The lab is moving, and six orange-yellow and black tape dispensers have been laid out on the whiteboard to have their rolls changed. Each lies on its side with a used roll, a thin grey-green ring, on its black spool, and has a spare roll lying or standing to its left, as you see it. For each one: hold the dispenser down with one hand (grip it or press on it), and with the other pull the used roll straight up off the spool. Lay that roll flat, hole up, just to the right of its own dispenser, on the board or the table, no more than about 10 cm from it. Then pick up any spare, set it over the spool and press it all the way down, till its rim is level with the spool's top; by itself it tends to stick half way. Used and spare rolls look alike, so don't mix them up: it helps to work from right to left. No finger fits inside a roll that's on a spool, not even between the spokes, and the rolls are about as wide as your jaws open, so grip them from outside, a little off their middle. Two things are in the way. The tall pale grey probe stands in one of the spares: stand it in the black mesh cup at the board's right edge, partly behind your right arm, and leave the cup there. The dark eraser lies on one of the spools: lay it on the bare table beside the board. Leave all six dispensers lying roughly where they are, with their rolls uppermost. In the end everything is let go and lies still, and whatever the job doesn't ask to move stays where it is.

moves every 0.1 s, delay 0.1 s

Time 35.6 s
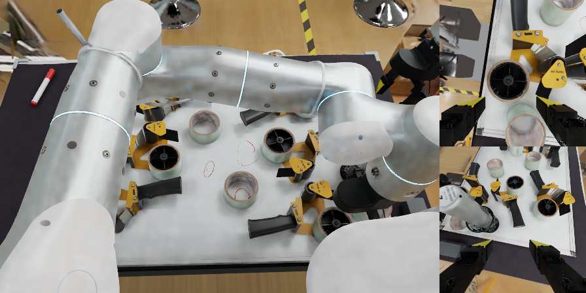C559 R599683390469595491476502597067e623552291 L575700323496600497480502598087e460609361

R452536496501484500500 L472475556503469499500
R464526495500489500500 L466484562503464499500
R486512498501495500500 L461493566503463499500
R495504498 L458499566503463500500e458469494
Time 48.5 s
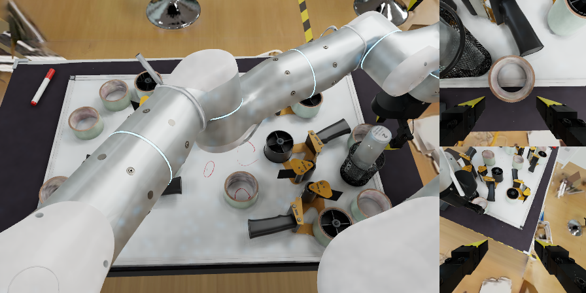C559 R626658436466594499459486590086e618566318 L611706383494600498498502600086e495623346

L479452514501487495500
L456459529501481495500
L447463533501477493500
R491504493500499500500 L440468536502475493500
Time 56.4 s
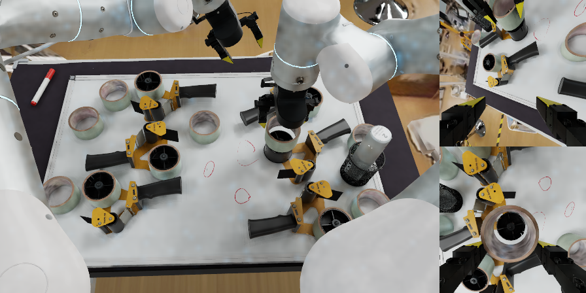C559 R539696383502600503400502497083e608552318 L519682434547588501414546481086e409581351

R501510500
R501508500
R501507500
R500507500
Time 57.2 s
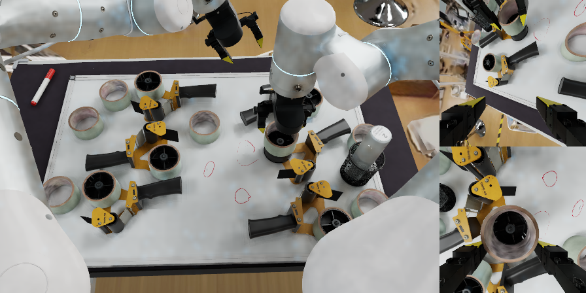C559 R540702383502600503400502497083e608555322 L519682434547588501414546481086e409581351

R501514500
R501517499
R501518500
R501516499
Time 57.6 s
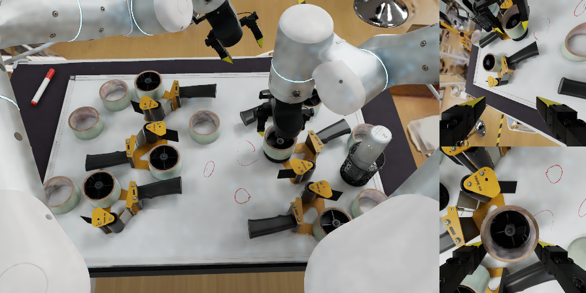C559 R540707383502600503400502497083e607558325 L519682434547588501414546481086e409581351

R501514499
R501511500
R501508500
R501506500
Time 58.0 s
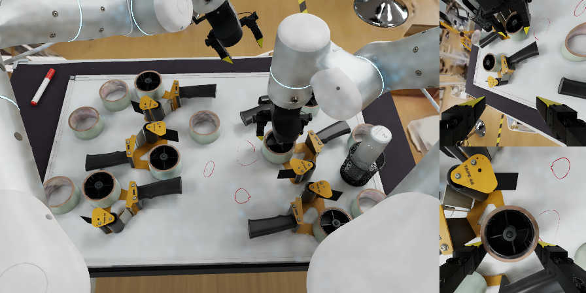C559 R540712383502600503400502497083e606561328 L519682434547588501414546481086e409581351

R501506500
R501504499
R501503498
R501502497
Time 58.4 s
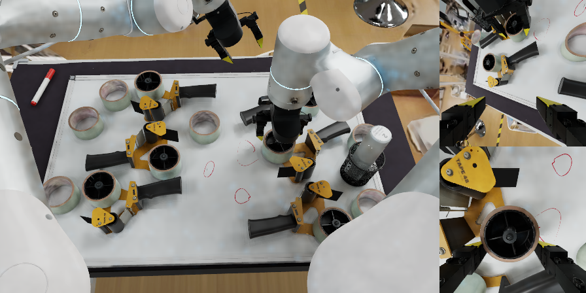C559 R540713384502600503400502497083e606562329 L519682434547588501414546481086e409581351

R501500497
R501500498
R501500498
R501501498
R501501498
R501501498
R501501498
R501501498
R500500498
R500500498
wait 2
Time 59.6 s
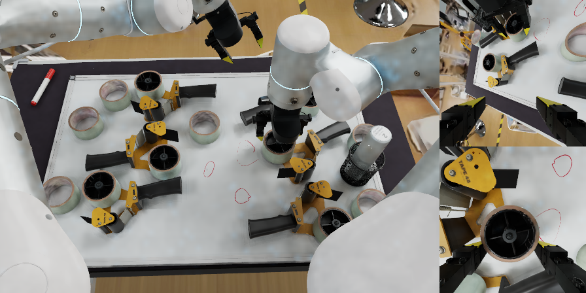C559 R540713384502600503400502497083e606562329 L519682434547588501414546481086e409581351

hold
hold
R500501499500499500514
R500500499
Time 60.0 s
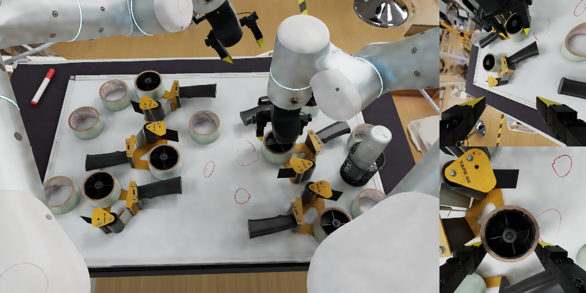C559 R540713384502600503400502497083e606562329 L519682434547588501414546481086e409581351

R501499502
R500497508
R500488514
R499480518
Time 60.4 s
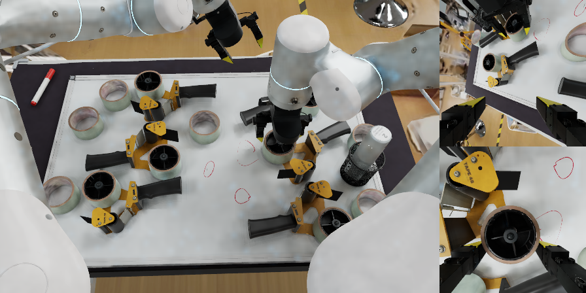C559 R540713383503600502400503496087e606562329 L519682434547588501414546481086e409581351

R501464518502503501500
R503453515502505501500
R516454525501520502500 L501497493505508502480
R528460536501534502500 L502494485510515504480
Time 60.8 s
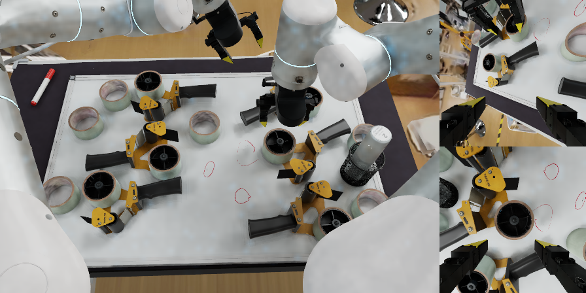C559 R542700388502600501400502505087e607556322 L519682433546589501413546484082e408581351

R545475549501544501500 L506489470516527506489
R552486556500550501500 L508487460522537508500
R557502555499551500500 L511493454523541509500
R556512555498550499500 L511501451522542510500
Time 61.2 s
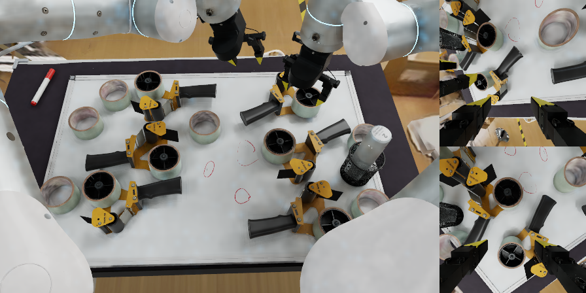C559 R558691405499600498425501566087e607553320 L520681421537593507412533535068e406577349

R543515541498536499500 L510521454518538511500
R532513531500524499500 L509536458515534511500
R516508516500512500500e493504511 L506536468510525508500
R507503507e494500506 L504530476505516506500
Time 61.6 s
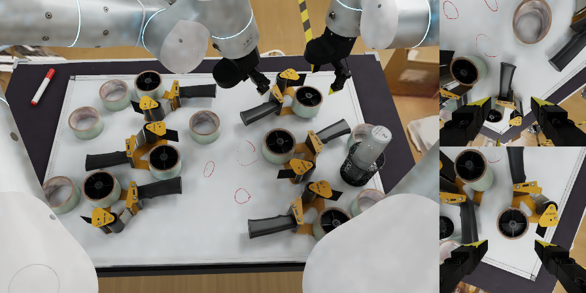C559 R572696419498600496465503594087e605557326 L523689406529595515441505581068e407575349

R502501502 L501516490503507503500
R500500502 L501506497
R499500502
R499499503
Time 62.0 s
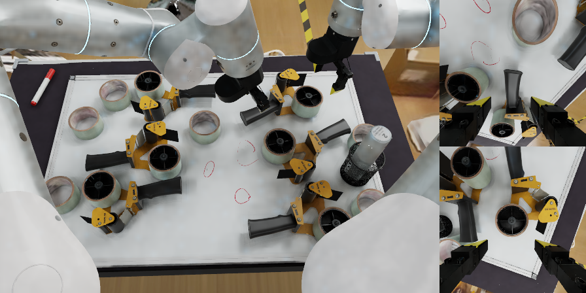C559 R573697420498600496466503594087e604557327 L524695401527595516450500586068e410576350

R499499502
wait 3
R500507501 L500506501
R501514500500502500500 L500512502
R502526497 L500525503499502501500
R502533496499502499500 L500533504
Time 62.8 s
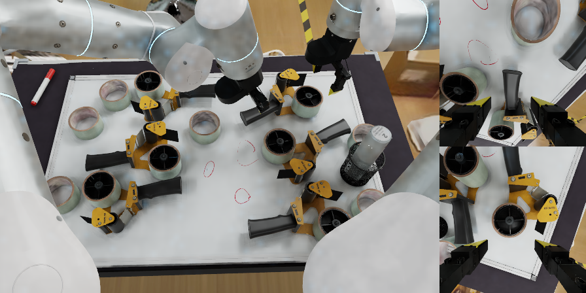C559 R573700421498600497467502594087e604559329 L524698402527595516450500587068e411577351

R499530495 L500535504499501500500
R497524495 L500532503
R493517495 L499524502
R491513494 L500516500
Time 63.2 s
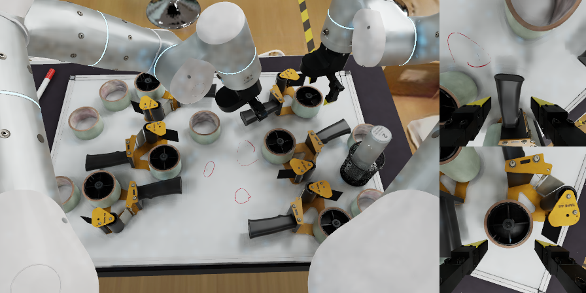C559 R572710420498600497469503595087e603565333 L524710404527595515452500588068e417582355

R490509494 L501508500
R492507494 L501504500
R496504496500500500461 L501501501500501500460
R499502498500500500461 L501499501500501500460
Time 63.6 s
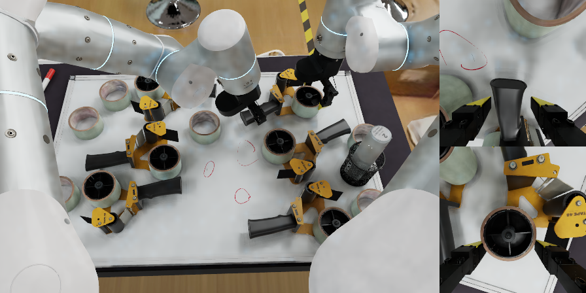C559 R569713419498600497469503595087e602566335 L524714404527595515452500588068e419584356

R499501499500500501467 L501499500500500500467
R499502498500500501467 L501499500500500500479
R499501498500500500467 L501499500500500500479
R499501498 L500500500500500500479
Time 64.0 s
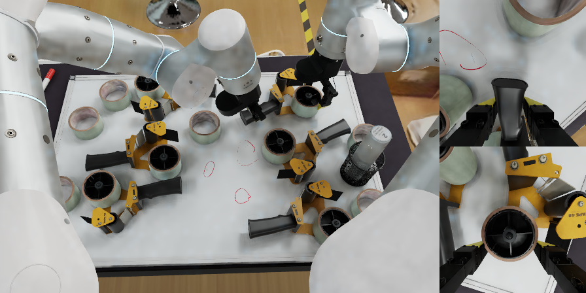C559 R569713419498600497469502595082e602566334 L524714404527595515452500588042e419584356

R499501498
R499502498
R499501499
R499501499
R499501499
R499501499
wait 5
R499496499
R499491499
R500479500
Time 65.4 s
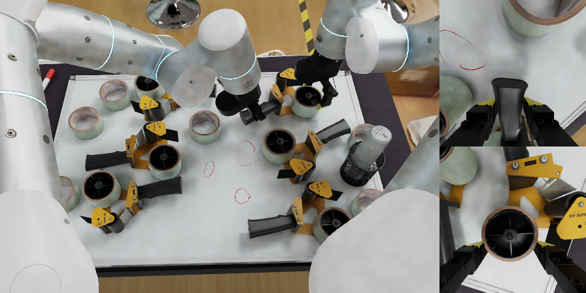C559 R569712418499600497469503595082e602565334 L524714404527595514453500588042e419584356

R500471501
R500464503
R501461504
R517460506
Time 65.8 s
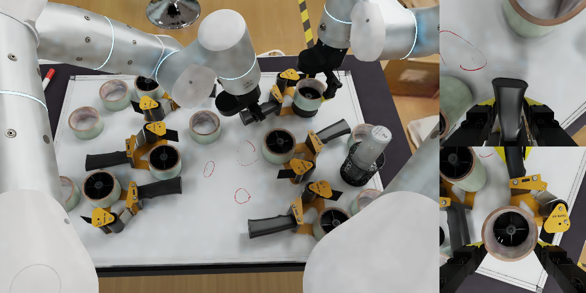C559 R569702418499600496468504595082e602559330 L524714404527595514453500588042e419584356

R532461508502502500490
R556475510503504499490 L501499500500500500526
R570488511504504498490 L501499500500500500526
R562501507502504498490 L500499500500500500519
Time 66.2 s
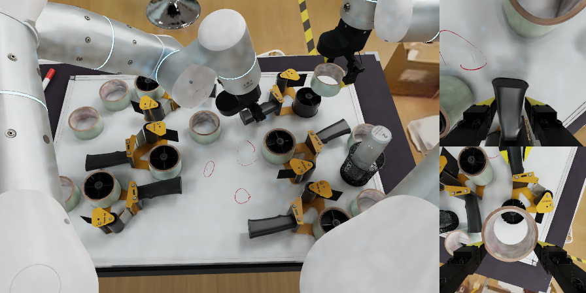C559 R583691420499600498469502595082e606554323 L525713404527595515453500588055e419584356

R548505505501503499490
R524503503 L498495499
R511500501 L498489499
R504498501 L497470499
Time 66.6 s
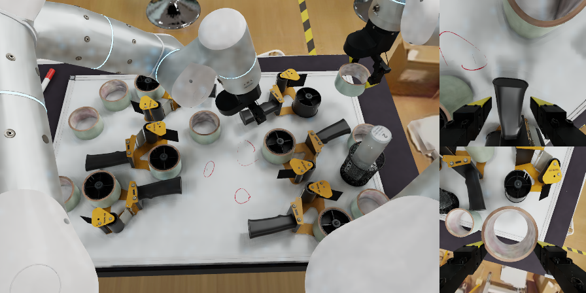C559 R597693422500600499471501596082e610557320 L524712404527595514453500588066e418583355

R502498501 L495456498
R502498501 L483452498498499503500
R502498501 L470456495496498508500
R502499500 L455472495493497512522
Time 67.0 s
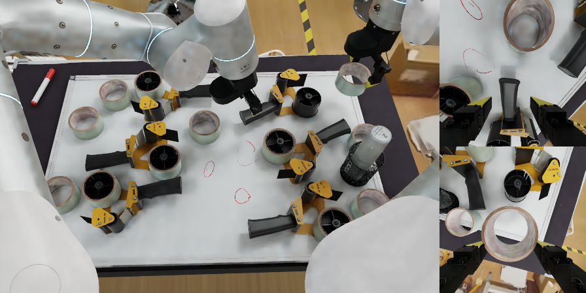C559 R598692422500600499472501596082e610557320 L517699402521597511452500588066e410576350

L445487494492497515522
L453500496494498513512
L468504498496499509500
L485503498497500504500
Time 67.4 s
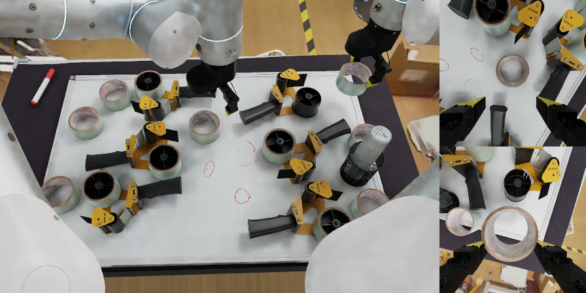C559 R598692422500600499472501596082e611557320 L499695399502600502449500586086e405568345

L496500501
hold
hold
hold
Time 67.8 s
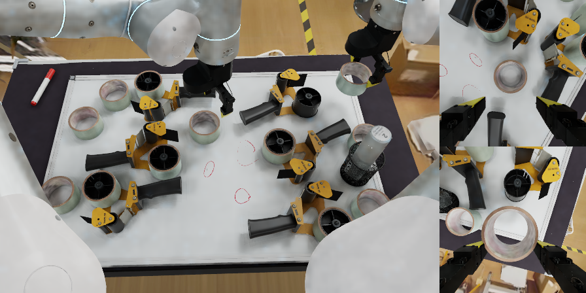C559 R598692422500600499472501596082e611558320 L496696399500600500449500586086e405568345

hold
R500508500 L500506500
R500516500 L500512501
R499533499 L501523500
R499545499 L501530500
R499545497 L499531499
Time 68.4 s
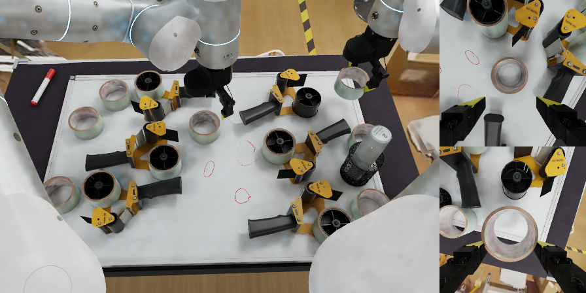C559 R598700423500600500472499596082e612562322 L497701400501600500449500586086e407570347

R500538498 L497529499
R502525500 L495522497
R502517500 L492517495
R501509500 L491512494
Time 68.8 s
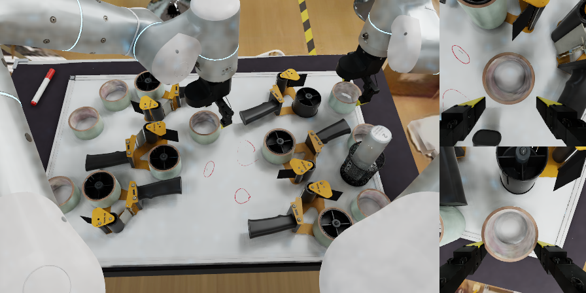C559 R598713422500600499472500596082e613570327 L496711399500600500449500586086e410573350

R500506500 L490510492
R499503501500500499514 L492507493
R499501501500500499506 L493505494
R501499501500500500505 L496502498500500500462
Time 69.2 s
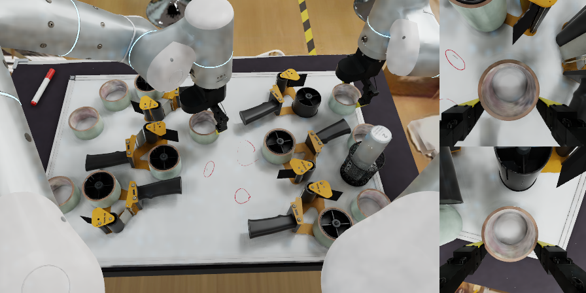C559 R598715422500600500472501596084e613572327 L493714397500600500449500586086e410574349

R504498502 L498500499500500501462
R509492503 L499500499500500501465
R512486504 L500500500500500500465
R511471505 L500492500500500500465
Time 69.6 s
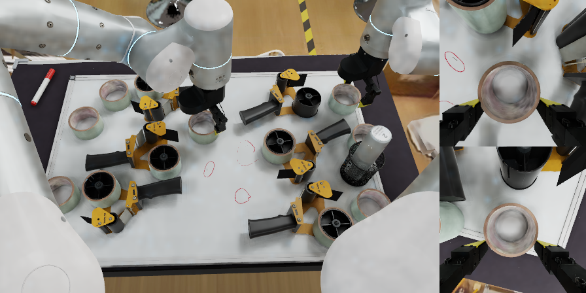C559 R600713422500600499472501596086e613570327 L492714397500600500449500586085e409573349

R507460504 L500484499
R508449500 L502463501
R509444494501499501500 L502447501
R522449486501500503500 L505447503
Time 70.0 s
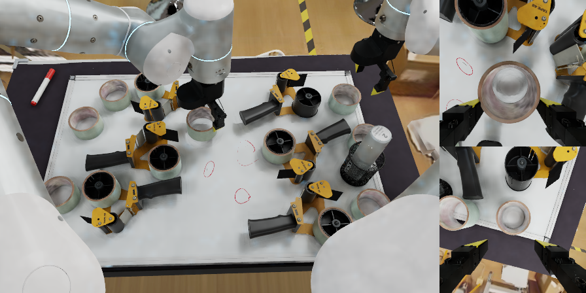C559 R604700422501600499472501596086e613563322 L491708396498600498449501586085e407571347

R532457479501501504500 L505456503
R543478470500501505500 L503477500
R548493467500501505500 L503491501
R538505471500502504500e517504474
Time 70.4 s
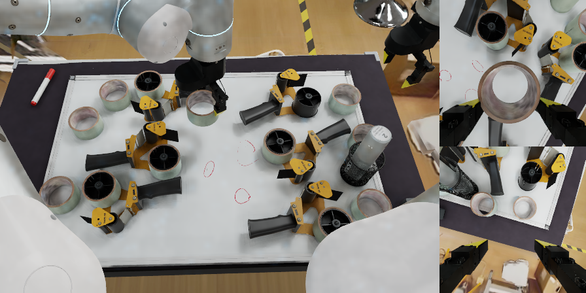C559 R618683413495600499470499596086e618554306 L492692397500600500448500586085e401565342

R529508479500502503500
R512506489
R503504495
hold
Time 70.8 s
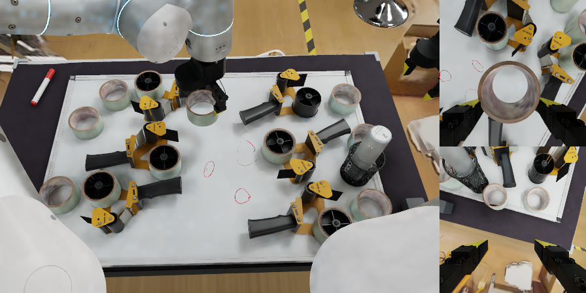C559 R628685406491600499472498596086e623556300 L492692397500600500448500586085e402565342

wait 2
L513498503
L525495506
L550489514500502499490
L567485520
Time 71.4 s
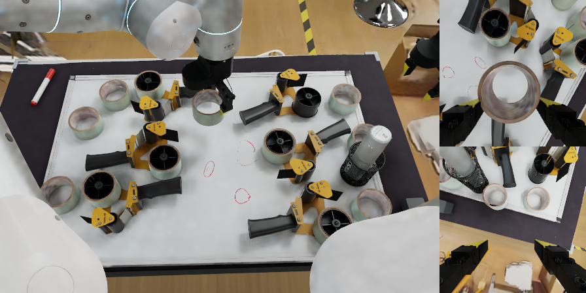C559 R628685406491600499472498596086e623556299 L498691398498600499449500586085e406566345

L580487524501502499490
L582490525501503499490
L582494526500503499490
L582495526
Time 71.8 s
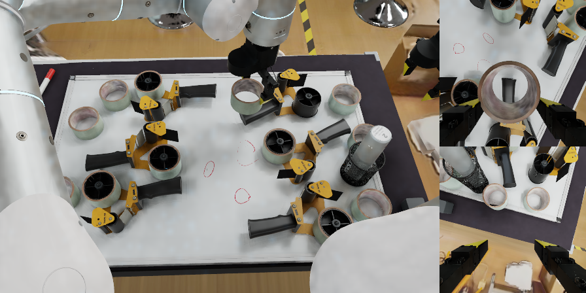C559 R628685406491600499472498596086e623556299 L525688405496600498453500588085e425576355

L583499526500501497490
L583503525500501497490
L576509522499501497490
L573512518498500497490
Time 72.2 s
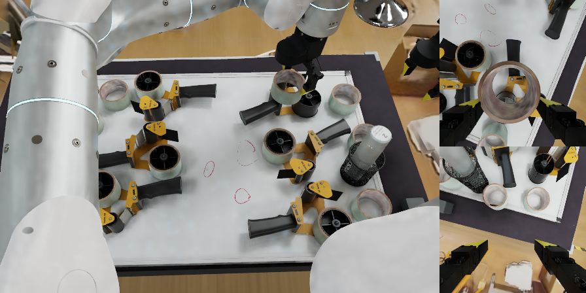C559 R628685406491600499472498596086e623556299 L550690413495600498456499590085e445593361

L549511512498499497490
L532509503498498495490
L509504505
L501501504
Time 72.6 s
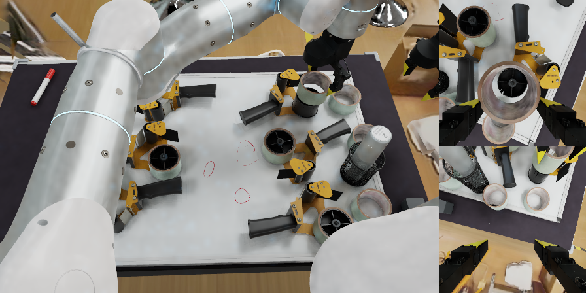C559 R628685406491600499472498596086e623556299 L570696418497600497457502590085e463611360

L500499503
L500499503
L500499502
L500499502
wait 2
L497501501
L494504501
L493507501
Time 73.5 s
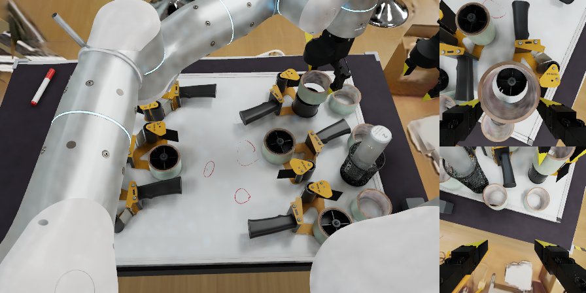C559 R628685406491600499472498596086e623556299 L570696418499600497456502590085e463611360

L495509500
L498509498
L499508498
L498508498
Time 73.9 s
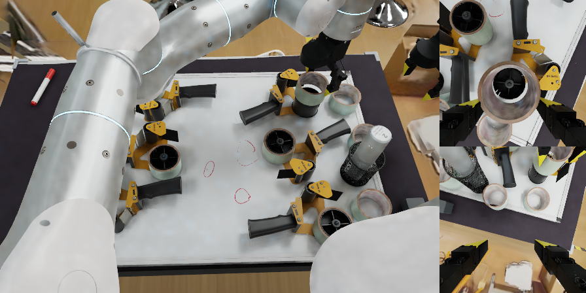C559 R628685406491600499472498596086e623556299 L569698419498600497456502590085e462611361

L499508498
L499509498
L499509498
L499513498
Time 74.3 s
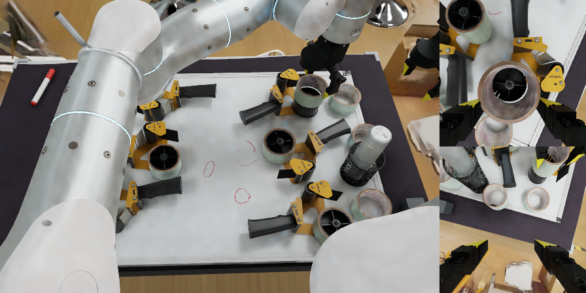C559 R628685406491600499472498596086e623556299 L569701419498600497456502590085e463611360

L498515499
L498519498
L498520499
L498519499
